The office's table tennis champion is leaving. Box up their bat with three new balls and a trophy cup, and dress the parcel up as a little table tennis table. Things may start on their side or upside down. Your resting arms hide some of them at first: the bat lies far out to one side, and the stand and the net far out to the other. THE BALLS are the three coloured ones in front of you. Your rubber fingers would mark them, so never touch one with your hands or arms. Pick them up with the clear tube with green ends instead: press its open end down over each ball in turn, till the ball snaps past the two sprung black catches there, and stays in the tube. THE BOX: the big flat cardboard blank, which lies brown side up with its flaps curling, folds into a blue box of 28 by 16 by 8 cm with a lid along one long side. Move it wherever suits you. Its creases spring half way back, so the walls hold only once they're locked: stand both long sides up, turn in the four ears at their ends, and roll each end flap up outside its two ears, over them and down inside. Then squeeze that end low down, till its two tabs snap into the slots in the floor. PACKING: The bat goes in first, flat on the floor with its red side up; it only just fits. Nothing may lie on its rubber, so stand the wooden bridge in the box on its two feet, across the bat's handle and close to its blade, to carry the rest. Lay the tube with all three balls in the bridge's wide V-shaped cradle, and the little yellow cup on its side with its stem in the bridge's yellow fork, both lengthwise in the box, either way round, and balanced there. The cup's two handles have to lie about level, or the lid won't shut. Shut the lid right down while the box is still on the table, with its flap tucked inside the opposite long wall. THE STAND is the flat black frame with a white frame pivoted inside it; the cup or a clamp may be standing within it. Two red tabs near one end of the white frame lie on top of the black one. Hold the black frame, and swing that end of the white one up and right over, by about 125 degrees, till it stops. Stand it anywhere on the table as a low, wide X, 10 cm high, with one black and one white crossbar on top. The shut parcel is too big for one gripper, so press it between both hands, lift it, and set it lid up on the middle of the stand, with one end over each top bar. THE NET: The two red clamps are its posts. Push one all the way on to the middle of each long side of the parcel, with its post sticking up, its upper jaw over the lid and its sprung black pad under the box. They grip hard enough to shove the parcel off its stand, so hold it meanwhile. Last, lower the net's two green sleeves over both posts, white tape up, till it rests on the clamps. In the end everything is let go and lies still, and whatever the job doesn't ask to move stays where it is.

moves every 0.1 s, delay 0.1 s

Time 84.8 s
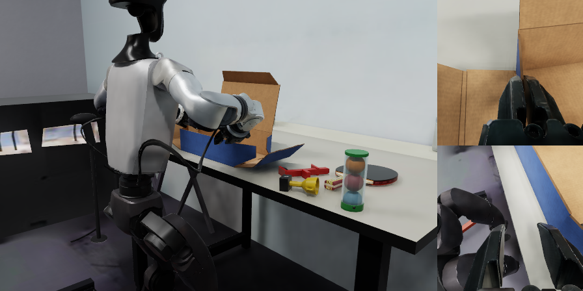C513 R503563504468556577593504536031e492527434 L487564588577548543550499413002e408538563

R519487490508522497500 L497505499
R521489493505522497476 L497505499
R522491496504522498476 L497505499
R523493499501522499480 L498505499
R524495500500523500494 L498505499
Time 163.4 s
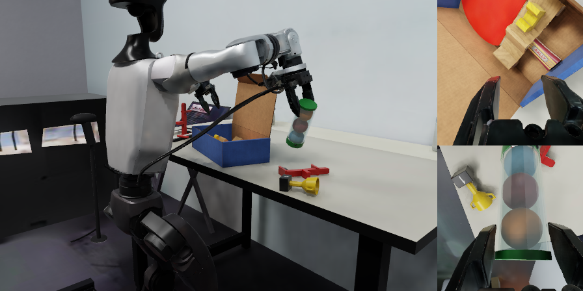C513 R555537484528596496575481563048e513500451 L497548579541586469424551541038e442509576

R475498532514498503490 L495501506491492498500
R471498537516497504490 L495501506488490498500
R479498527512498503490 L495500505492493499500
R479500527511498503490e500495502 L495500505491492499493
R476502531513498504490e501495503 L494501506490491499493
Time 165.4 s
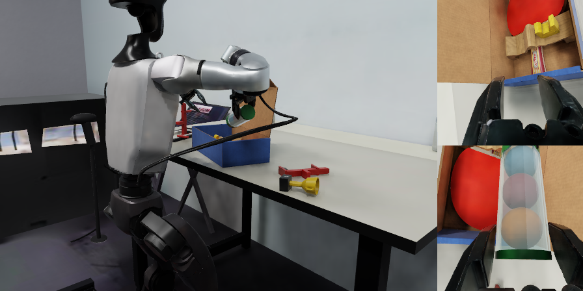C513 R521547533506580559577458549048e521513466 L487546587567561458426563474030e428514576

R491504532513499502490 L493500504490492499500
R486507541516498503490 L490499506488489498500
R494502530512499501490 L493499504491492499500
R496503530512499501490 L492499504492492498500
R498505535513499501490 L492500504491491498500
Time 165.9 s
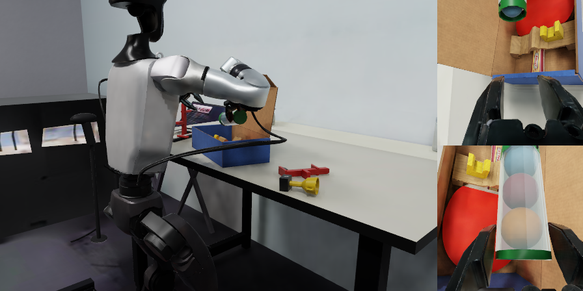C513 R517552547502570572579455541048e521523473 L484545588573553458432560457030e424514575

R494508541514497502490 L490500506489490498500
R498503531511498500490 L493500504491492499500
R499502526510498500490 L492499505490491499500
R497501524509498500490 L489500506490490499500
R495500525509498501490 L489500506489489498500
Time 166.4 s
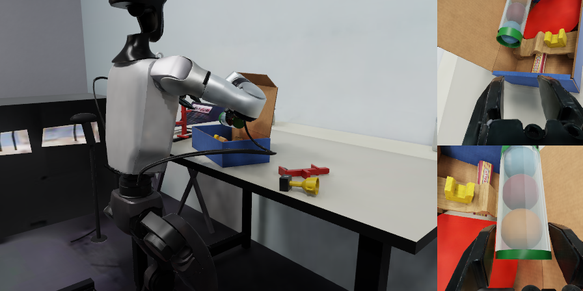C513 R517556558499561579580453537048e520529478 L481544590579546460439555443030e420514575

R496497517507498500490 L493500504493492499500
R497495510505498500490 L492500505491491499500
R497493505504498499490 L490501506490490499500
R496492505504498499490 L489500506489489499500
R496492504503498499490 L492500504493493499500
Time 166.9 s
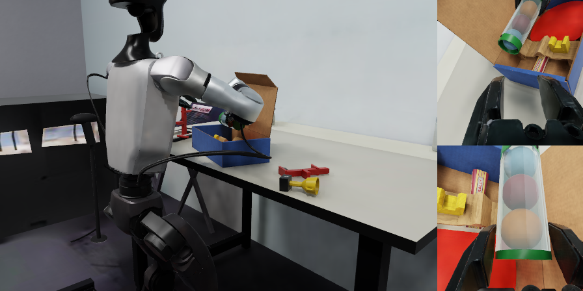C513 R517557561499558581580452535048e519531480 L478543591585539465449547428030e416513573

R496492504503498499490 L492501504493493499500
R496493503 L491502505492492499500
R497494503 L490501505491491499500
R498495503 L490501506491491499500
R500497502 L493502504494494500500
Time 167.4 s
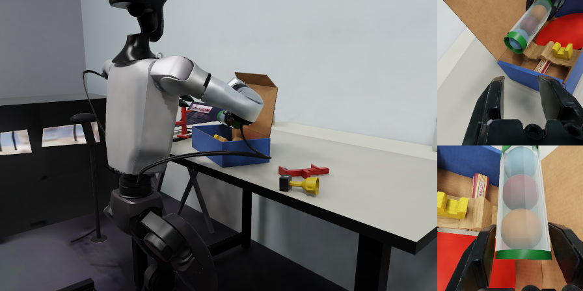C513 R516556562498557582579451536048e519531480 L476543592589533469457541419030e414512572

L495502503497496501500
L496503502499498501500
L496503502
L496503502
L496504502
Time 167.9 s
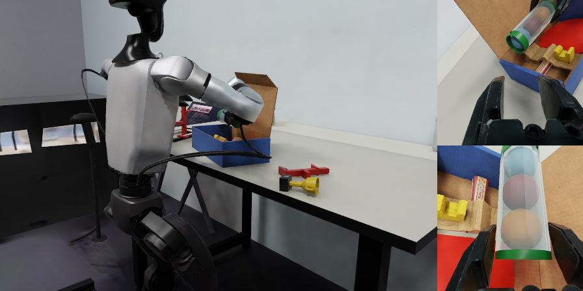C513 R516556562498556583579450536048e519531480 L475543593590532471459539417030e413512572

L497503501
L499501501
hold
hold
R502509500498501499490
R504518500496501497490
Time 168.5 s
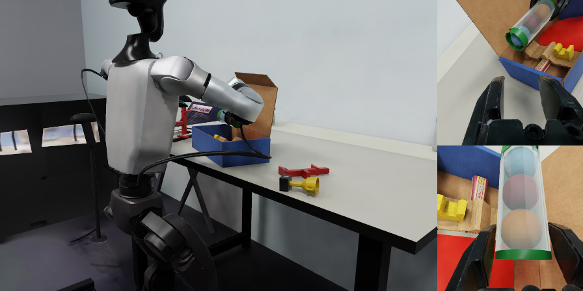C513 R516557562499557582579450535048e518531480 L475543593590533471459538417030e413512572

R503525500496501497490
R501525499497501498490
R500520498
R499517498
R499515499
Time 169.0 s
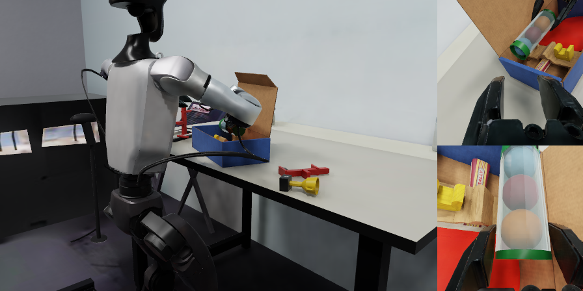C513 R517564562502559581578449536048e517534481 L475543593590533471459538417030e413512572

R498514499
R499513499
R498509498
R498509498
R498510498
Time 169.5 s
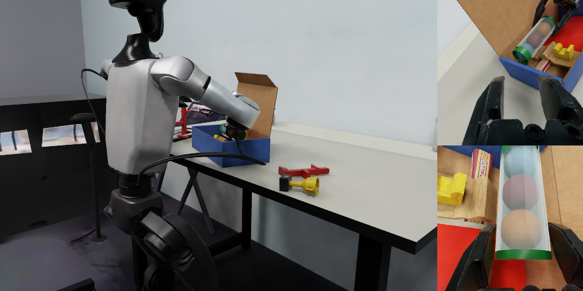C513 R517568562502559581578449535048e517535480 L475543593590533471459538417030e413512572

R498512499
R498509499
R497506499
R498504498
R497504498
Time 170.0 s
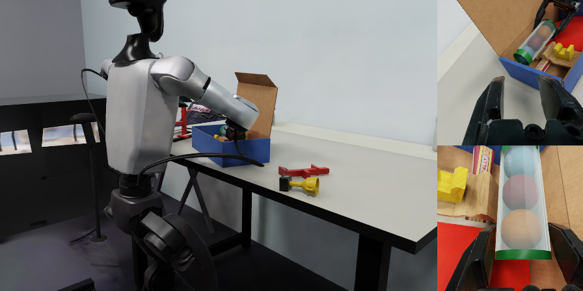C513 R518569562502559581578449535048e516536480 L475543593590533471459538417030e413512572

R498504498
R498504498499499501514
R498503498499499500512
R499502499500500500510
R500503498
R500502498
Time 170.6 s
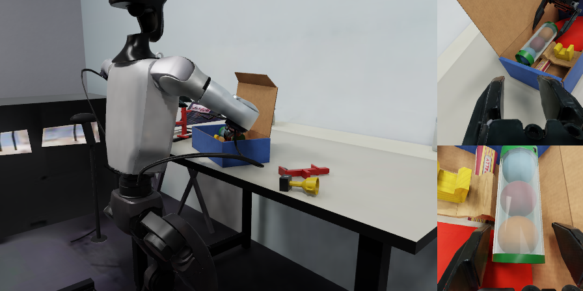C513 R517570562501558581578449536058e516536480 L475543593590533471459538417030e413512572

hold
hold
hold
hold
hold
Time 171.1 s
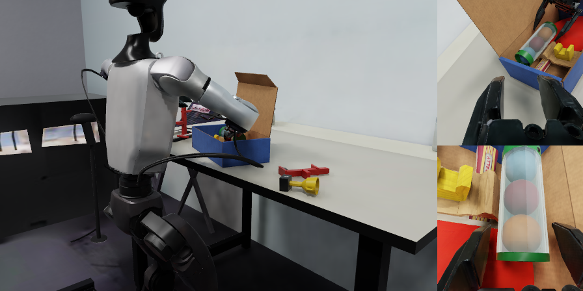C513 R517570562501559581578449536058e516536479 L475543593590533471459538417030e413512572

hold
hold
R500492488
R500484477
R499468471
R495457473
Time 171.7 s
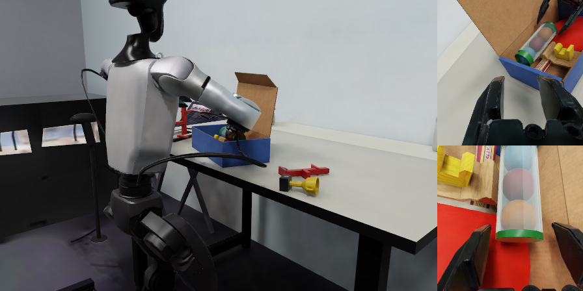C513 R519566555504559581577447535058e517533473 L475543593590533471459538417030e413512572

R498457468498497502500
R501461463495496502500
R507475462493494501500
R510488464492493501500
R513496465491493501500
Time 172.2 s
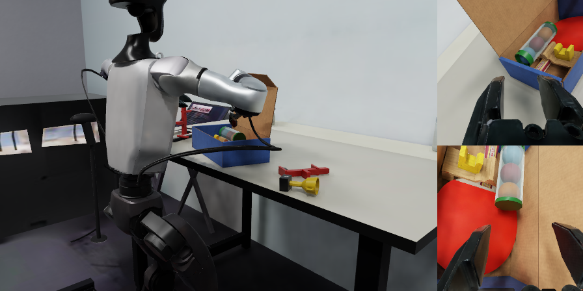C513 R521553538500566575575451544058e518522461 L475543593590533471459538417030e413512572

R510497478494495501500
R513498478494495500500
R516501474493495500500
R524502465491495497500
R516500477494496498500
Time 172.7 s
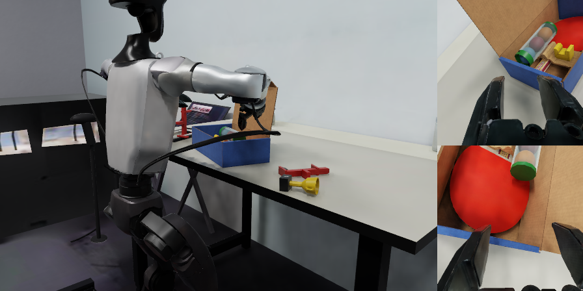C513 R528554524494576565570458557058e515514452 L475543593590533471459538417030e413512572

R517500477493496498496
R519503472491495498500
R525505463489495497500
R517504474493497498500
R516504473492497498500
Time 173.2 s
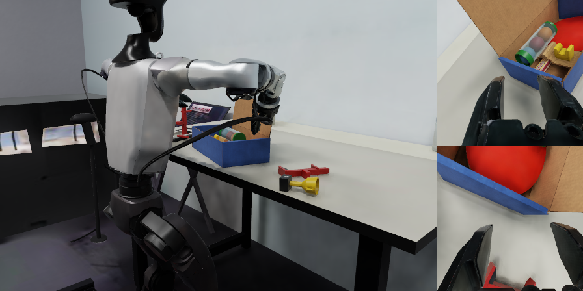C513 R534555514492583555564462566055e513510449 L475543593590533471459538417030e413512572

R516506468490496499500
R521508460487496498500
R515506471491497499500
R514507470490498499500
R513509465489497499500
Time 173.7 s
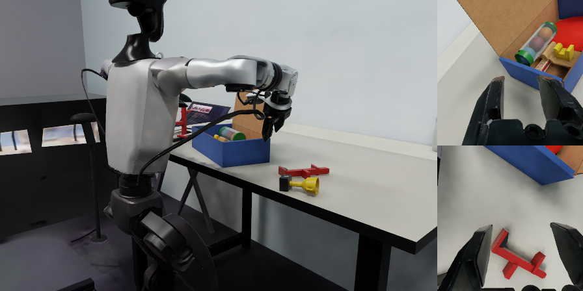C513 R540558500490591541558472577055e512509448 L475543593590533471459538417030e413512572

R515511457487497498500
R511507468490498499500
R509507468490498499500
R508509464489498500500
R508511459487497500500
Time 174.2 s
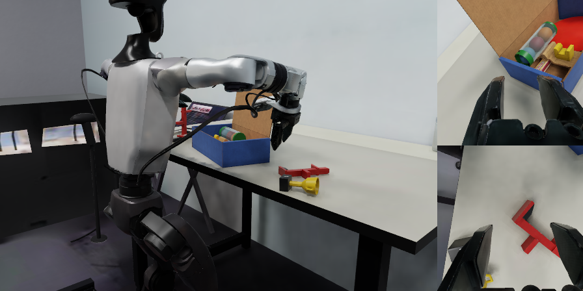C513 R543562487490596527553482583055e512509447 L475543593590533471459538417030e413512572

R507507467490499500500
R504507471491499500500
R501507474492500500500
R501507475493500500500
R502505479494500500500
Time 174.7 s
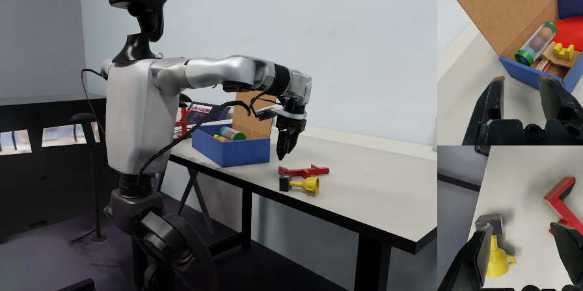C513 R544566475489599512549494587055e511509447 L475543593590533471459538417030e413512572

R502504482495501500500
R501503484496501500500
R500503486496501501500
R502502487497501500500
R502502487496502500500
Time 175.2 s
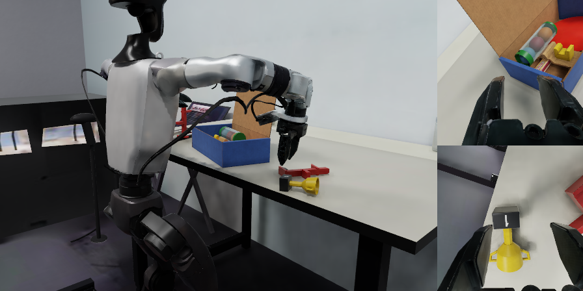C513 R544567471489599508548499588055e511509446 L475543593590533471459538417030e413512572

R501503488497501500500
R501502490497502501500
R501501492
R501500494
R501500495
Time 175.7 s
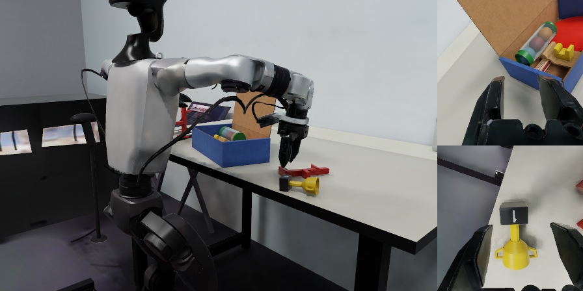C513 R544568469489599505548501588055e511509446 L475543593590533471459538417030e413512572

R501499496
R501500496
R500500497
R500500498
hold
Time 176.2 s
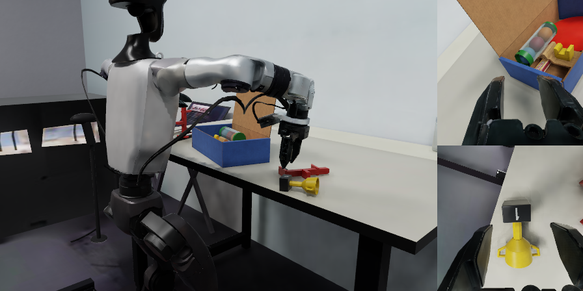C513 R544568468489599504549502587055e511509446 L475543593590533471459538417030e413512572

hold
hold
R500510498501498499500
R500519497502497499500
R501520496501496499500
R500519498
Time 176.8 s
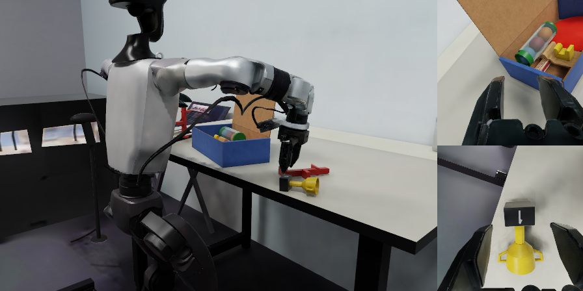C513 R544572467489599506547500588055e511510446 L475543593590533471459538417030e413512572

R499516499
R498515500
R499512500
R499511500500500500486
R499510500499500500486
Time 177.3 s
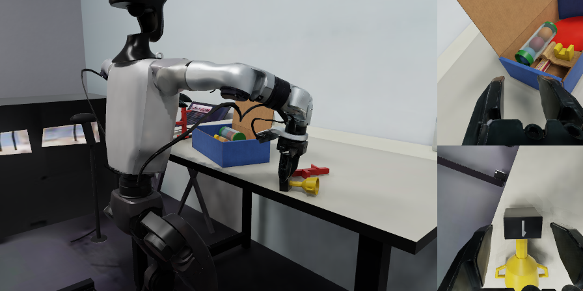C513 R544578467489599506546500589046e511514447 L475543593590533471459538417030e413512572

R499510500499500500492
R499510500
R499509500
R500506499500500500460
R500503500500500500460
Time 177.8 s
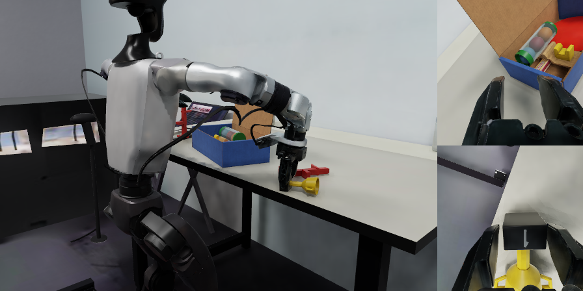C513 R544580467489599506546499589034e511515447 L475543593590533471459538417030e413512572

R500502500500500500467
R499502500499500500467
R499502500499500500467
R499502500
R499502500
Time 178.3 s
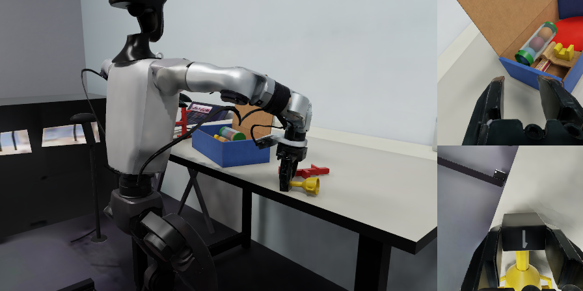C513 R544580467490599506546500589034e511514447 L475543593590533471459538417030e413512572

R499502500
R499502500
R499502500
R499502500
R499502500
R499502500
R499502500
R499502500
R499502500
R499502500
R499502500
R499485500
R499468500
R496459512502500501490
R494459527505501500490
R491469537506502501490
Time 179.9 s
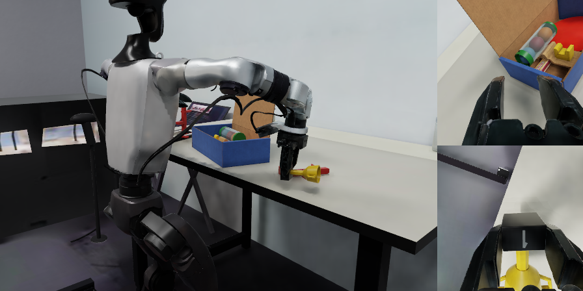C513 R543570469490599505547501588034e511509446 L475543593590533471459538417030e413512572

R490475540506503501490
R489480542506503501490
R488482542506504501490
R487483542506504502490
R486483542506504502490
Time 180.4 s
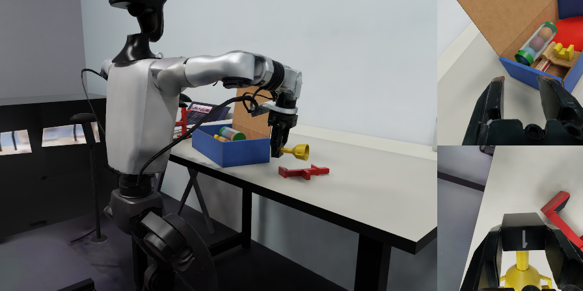C513 R539561487489599513552495586034e512508448 L475543593590533471459538417030e413512572

R485484541505504502490
R484484541505505502490
R484485540504505503490
R484486539504505503490
R483487538503505503490
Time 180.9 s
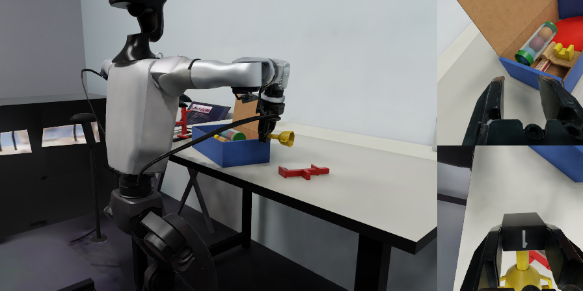C513 R533556503486597519557492582034e516510454 L475543593590533471459538417030e413512572

R483489536502505503490e512498525
R483490536502506503490e512495528
R480493535501506504490
R476495535500506506490
R477494536500506504490
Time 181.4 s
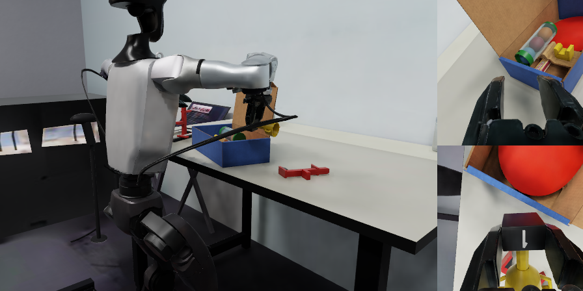C513 R523552521483596522564494577034e521510468 L475543593590533471459538417030e413512572

R478494535500507503490
R478494535500507503490e502491536
R478495534500508503490e500490538
R475498532498508504490
R474500532498508503490
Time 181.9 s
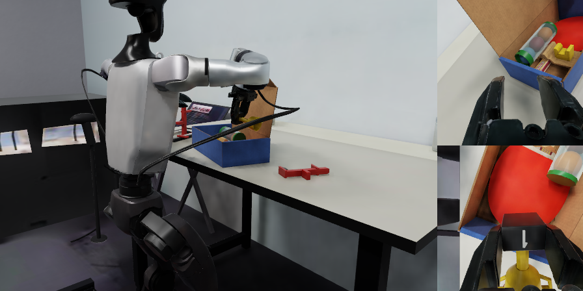C513 R514552535480595523570498571034e522509484 L475543593590533471459538417030e413512572

R475499533498509501490
R476500533497510500490
R476500532497511500490
R479501533497512499490
R481502532497513498490
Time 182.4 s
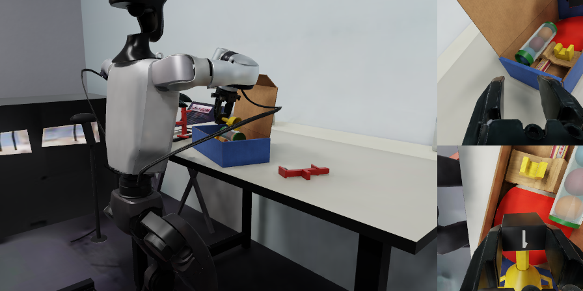C513 R501554548481596519579504561034e516511502 L475543593590533471459538417030e413512572

R484501531497512497490
R491500524498509496490
R495499521499508496490
R497500519500507495490
R497499518500506495490
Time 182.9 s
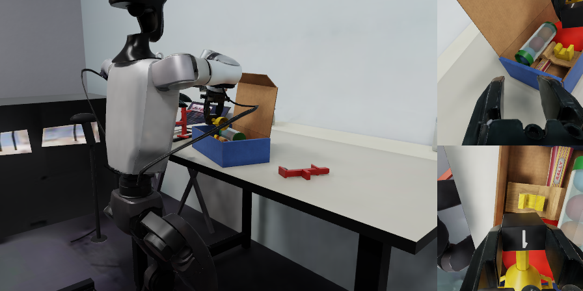C513 R495556558486598516587505548034e505510515 L475543593590533471459538417030e413512572

R499499515500505496490e483490512
R500498513500504496490
R496499510499503499490
R495499510500502498490
R497498510500502498490
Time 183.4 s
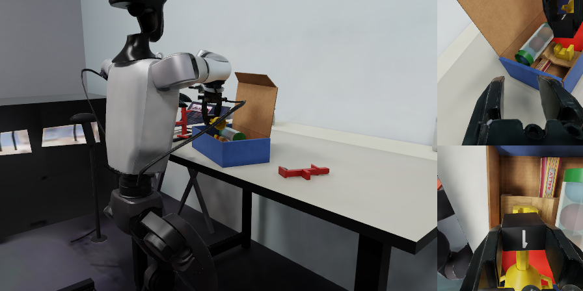C513 R495557562491598515591502542034e498509519 L475543593590533471459538417030e413512572

R497498510500502497490
R498497508
R500497505
R502496503502499498490
R501495503502498498490
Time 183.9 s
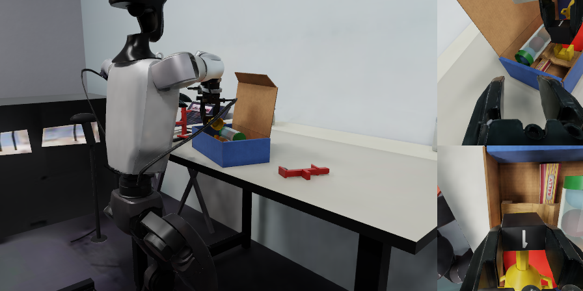C513 R494558564491599514592503539034e494508521 L475543593590533471459538417030e413512572

R500495503501498498490
R501496502501498497490
R502497502
R501498501
hold
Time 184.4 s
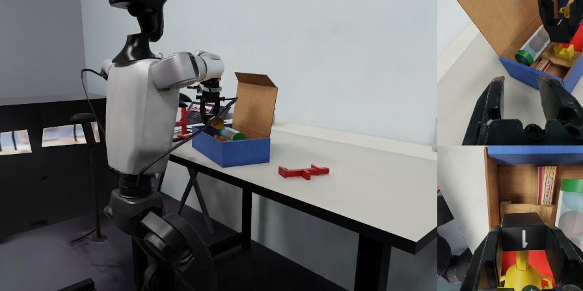C513 R494557565492599515591501541034e494508521 L475543593590533471459538417030e413512572

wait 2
R501507503501501500490
R503514506501502500490
R503520506501503501490
R503521505
R502514503
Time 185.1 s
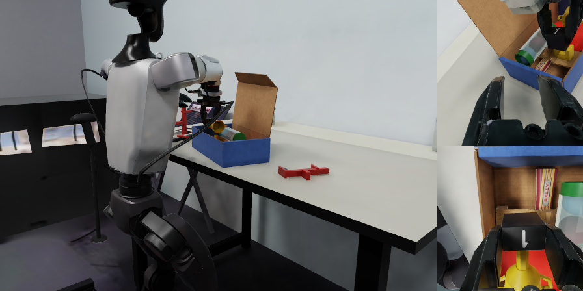C513 R495563566493598516592500538034e492511522 L475543593590533471459538417030e413512572

R500513502
R500514501
R499515500
R499510500
R499508500
